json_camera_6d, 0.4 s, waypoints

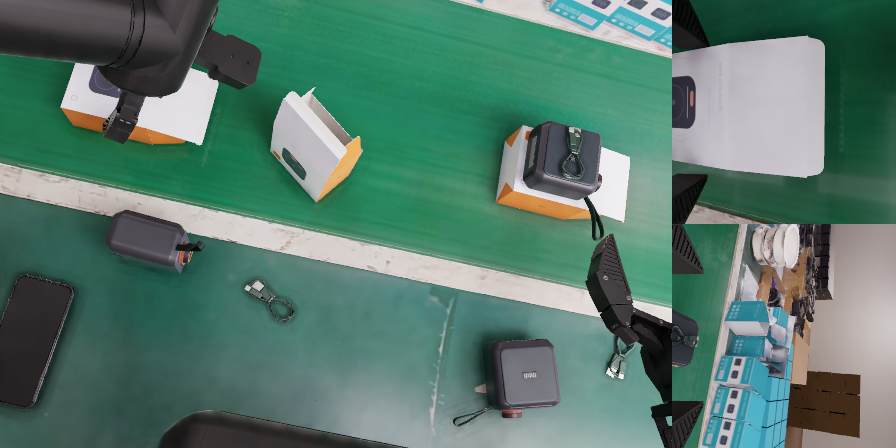R 332 -1 661, -9 -89 45, 99 -4 13, 108. L -279 -173 822, -50 12 86, -20 95 -25, 108. Camera 845, 15 -21 -97
{"right": {"position": [0.332, -0.001, 0.661], "rotation": [0.096, -0.455, -0.885, 0.991, -0.039, 0.127], "gripper": 0.108}, "left": {"position": [-0.279, -0.173, 0.822], "rotation": [0.841, 0.294, 0.454, -0.198, 0.948, -0.247], "gripper": 0.108}}

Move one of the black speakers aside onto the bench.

{"right": {"position": [0.332, -0.001, 0.661], "rotation": [0.096, -0.455, -0.885, 0.991, -0.039, 0.127], "gripper": 0.108}, "left": {"position": [-0.244, -0.144, 0.773], "rotation": [0.833, 0.310, 0.458, -0.224, 0.946, -0.234], "gripper": 0.108}}
